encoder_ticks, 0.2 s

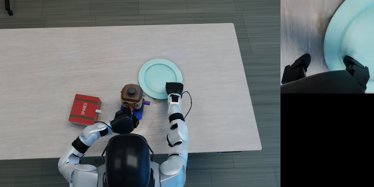R joints -56 -28 31 62 -47 10 0, 389 -197 20, -6 -2 -100, 98 18 -6, 69, tips -13 42 132, -17 122 131, -47 40 57. L joints -27 35 -28 -24 107 -33 21, 261 15 138, 73 -14 -67, -19 -98 0, 31, tips 3 65 123, 3 104 129, 45 46 56. Camera 28 -32 1064, 34 -1 -94, -1 -100 1
1416,1725,2405,2756,1518,2162,2048,69,-13,42,132,-17,122,131,-47,40,57,1737,2441,1729,1779,3268,1672,2288,31,3,65,123,3,104,129,45,46,56

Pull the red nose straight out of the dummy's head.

1443,1714,2404,2703,1518,2182,2064,66,-13,42,132,-18,123,131,-47,40,57,1737,2441,1729,1779,3268,1672,2288,27,4,64,123,4,105,130,45,46,56
